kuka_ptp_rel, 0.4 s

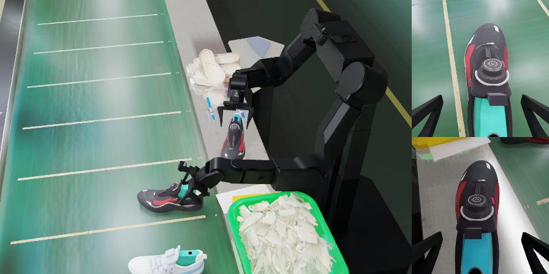R joints -18 27 27 -105 -46 37 66, 368 -68 89, 23 67 -70, 95 -33 0, 99. L joints 32 -13 -6 69 16 -12 -55, 619 235 59, 69 -16 -70, -23 -97 -1, 99. Camera 785 1572 1449, -14 -75 -64, -98 18 0

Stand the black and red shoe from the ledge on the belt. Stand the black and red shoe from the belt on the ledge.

R: PTP_REL {A1 -0.01, A2 -0.06, A3 -0.08, A4 0.14, A5 0.05, A6 0.13, A7 0.03}
L: PTP_REL {A1 -0.01, A2 0.21, A3 0.22, A4 -0.09, A5 -0.32, A6 -0.16, A7 0.04}
